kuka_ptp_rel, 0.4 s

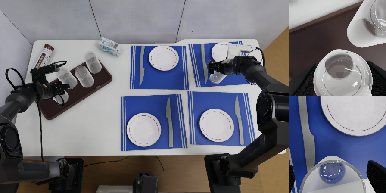R joints -10 105 -62 -3 22 1, 423 -359 93, 43 -4 -90, -11 -99 0, 93. L joints 13 89 -42 2 19 -3, 330 383 97, 40 10 -91, 24 -97 0, 59. Camera -1 1 863, 36 -1 -93, -2 -100 0

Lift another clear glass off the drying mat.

R: PTP_REL {A1 -0.06, A2 -0.49, A3 -0.09, A4 0.21, A5 0.31, A6 0.02}
R: GRIP(93.5)
L: PTP_REL {A1 0.48, A2 -0.63, A3 -0.28, A4 -0.48, A5 1.24, A6 0.29}
L: GRIP(18.0)
